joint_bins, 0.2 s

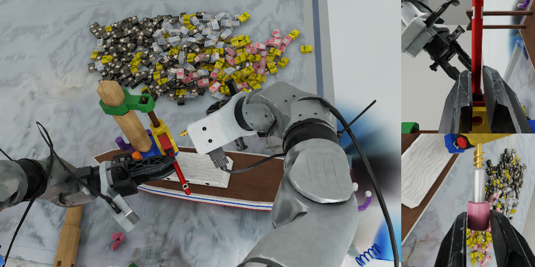R joints -64 -30 55 61 -18 -43 28, 392 -45 169, 37 66 -66, 60 37 71, 19. L joints -68 31 -131 54 19 -32 75, 307 17 165, 28 -96 0, 1 0 -100, 9. Camera 0 -198 717, 53 25 -81, 14 -97 -21

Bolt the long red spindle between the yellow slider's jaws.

130 127 128 121 128 133 129 0 128 128 128 128 128 128 128 0
